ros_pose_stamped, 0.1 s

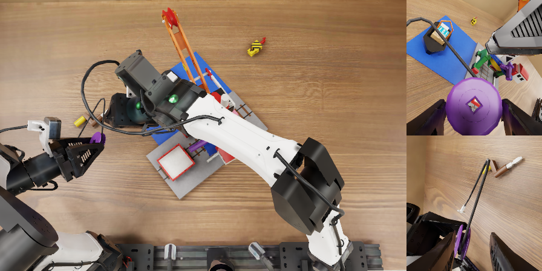R 300 223 189, 8 72 -69, 21 -69 -69, 32. L 249 277 157, 54 -77 -33, -45 -61 65, 48. Camera 29 21 890, 31 1 -95, -1 -100 -1
right_pose: {position: {x: 0.3003, y: 0.2229, z: 0.1888}, orientation: {x: -0.917, y: -0.079, z: -0.078, w: 0.384}}
right_gripper: {position: 0.0325}
left_pose: {position: {x: 0.2487, y: 0.2767, z: 0.1565}, orientation: {x: 0.813, y: -0.076, z: 0.376, w: 0.438}}
left_gripper: {position: 0.0483}

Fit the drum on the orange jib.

right_pose: {position: {x: 0.2899, y: 0.2256, z: 0.1921}, orientation: {x: -0.915, y: -0.042, z: -0.012, w: 0.401}}
right_gripper: {position: 0.0319}
left_pose: {position: {x: 0.2486, y: 0.2767, z: 0.1563}, orientation: {x: 0.814, y: -0.077, z: 0.376, w: 0.437}}
left_gripper: {position: 0.0046}
